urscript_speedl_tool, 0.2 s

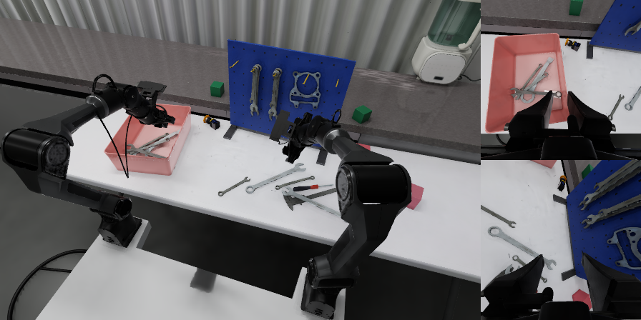R 159 583 661, -19 70 69, 38 -59 71, 67. L -263 563 722, 17 82 55, 95 0 -31, 26. Camera 765, 0 72 70, 100 0 0

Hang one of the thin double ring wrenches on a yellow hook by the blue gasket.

speedl(in_tool([-0.126, -0.092, 0.037, 1.15, -0.40, -1.06]), a=5) # right
rq_move(75) # right
speedl(in_tool([0.000, 0.000, 0.000, 0.00, 0.00, 0.00]), a=5) # left
rq_move(188) # left
